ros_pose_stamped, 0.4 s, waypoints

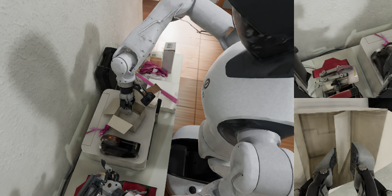R 417 4 257, -12 43 -89, 29 88 39, 22. L 452 335 393, 91 -28 -29, -30 -95 -1, 120. Camera 253 376 1017, 10 -52 -85, -98 -20 0
right_pose: {position: {x: 0.4171, y: 0.0042, z: 0.2573}, orientation: {x: -0.128, y: -0.965, z: -0.212, w: 0.090}}
right_gripper: {position: 0.0222}
left_pose: {position: {x: 0.4525, y: 0.3352, z: 0.3926}, orientation: {x: 0.795, y: -0.125, z: 0.588, w: 0.085}}
left_gripper: {position: 0.1202}

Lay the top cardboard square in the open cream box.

right_pose: {position: {x: 0.4150, y: -0.0097, z: 0.2433}, orientation: {x: -0.148, y: -0.980, z: -0.077, w: 0.110}}
right_gripper: {position: 0.0237}
